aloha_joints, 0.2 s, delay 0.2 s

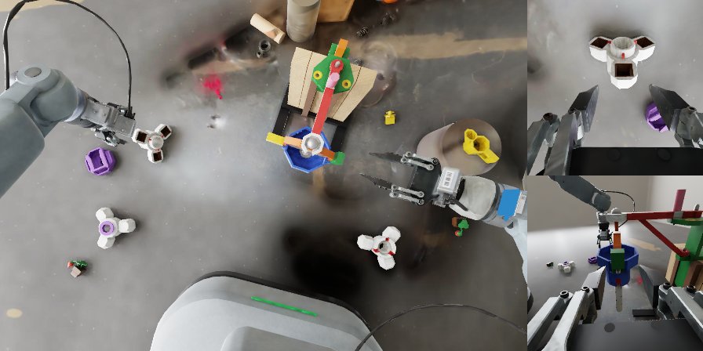R joints -51 36 -7 88 45 19 -61, 388 -88 368, 11 98 -15, 99 -10 4, 42. L joints 30 -21 32 -73 10 -2 59, 370 514 145, -1 -3 -100, -100 6 1, 60. Camera 289 69 967, 5 7 -100, 23 -97 -5
[0.515, -0.362, 0.557, -1.276, 0.182, -0.034, 1.037, 0.59, -0.882, 0.629, -0.128, 1.531, 0.779, 0.325, -1.068, 0.41]

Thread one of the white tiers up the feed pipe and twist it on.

[0.536, -0.419, 0.577, -1.200, 0.208, -0.060, 0.985, 0.60, -0.882, 0.629, -0.128, 1.531, 0.779, 0.325, -1.068, 0.42]
